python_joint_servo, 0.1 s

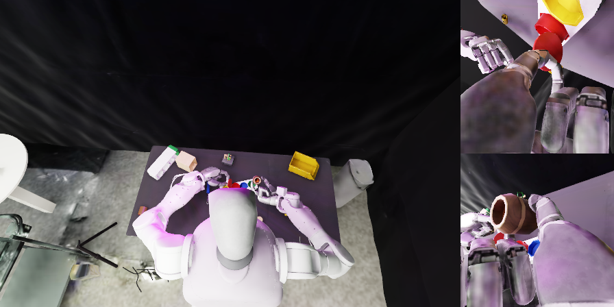R joints 15 -51 56 100 80 -33 -30, 435 -120 142, 87 46 18, 42 -88 22, 44, tips -48 -70 200, -47 -128 201, -25 -78 97, -4 -80 91, 14 -85 82. L joints 43 -39 32 77 -98 5 18, 450 54 75, -20 -74 -65, 97 -26 -1, 12, tips -39 91 189, -40 113 191, -22 83 95, -3 85 90, 15 90 78. Camera -93 -1 1357, 50 3 -87, 4 -100 -1
right.servo_j([0.254, -0.886, 0.980, 1.747, 1.403, -0.568, -0.532])
right.gripper.move(0.044)
right.move_thumb(-0.048, -0.070, 0.200)
right.move_index(-0.047, -0.128, 0.201)
right.move_middle(-0.025, -0.078, 0.097)
right.move_ring(-0.004, -0.080, 0.091)
right.move_little(0.014, -0.085, 0.082)
left.servo_j([0.759, -0.687, 0.551, 1.343, -1.703, 0.093, 0.319])
left.gripper.move(0.012)
left.move_thumb(-0.039, 0.091, 0.189)
left.move_index(-0.040, 0.113, 0.191)
left.move_middle(-0.022, 0.083, 0.095)
left.move_ring(-0.003, 0.085, 0.090)
left.move_little(0.015, 0.090, 0.078)

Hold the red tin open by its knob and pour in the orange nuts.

right.servo_j([0.442, -0.841, 0.808, 1.701, 1.269, -0.612, -0.518])
right.gripper.move(0.030)
left.gripper.move(0.006)
